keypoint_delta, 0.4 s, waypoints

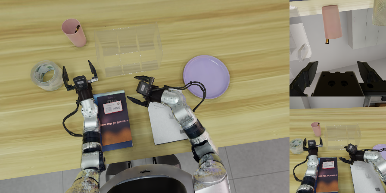R -36 657 202, -82 44 37, -34 17 -93, 71. L -241 641 280, -31 -13 94, -94 -11 -33, 84. Camera 764, 1 97 25, 100 -1 0

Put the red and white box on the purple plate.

R440471506478568394561544391
